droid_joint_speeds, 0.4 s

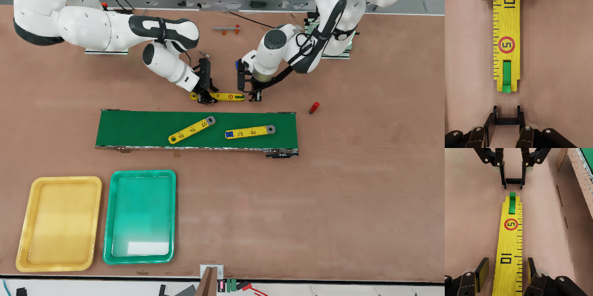R joints -1 55 60 -137 37 205 -95, 285 -7 16, 1 65 -76, 100 -1 0, 53. L joints -43 15 -8 -146 -2 165 42, 289 158 21, 0 -8 -100, -100 1 0, 34. Camera 865 19 1036, -32 1 -95, -1 100 1

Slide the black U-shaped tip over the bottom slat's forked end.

[-0.02, 0.01, 0.01, 0.00, -0.01, 0.00, 0.00, 0.86, 0.00, 0.00, 0.00, 0.00, 0.00, 0.00, 0.00, 1.00]
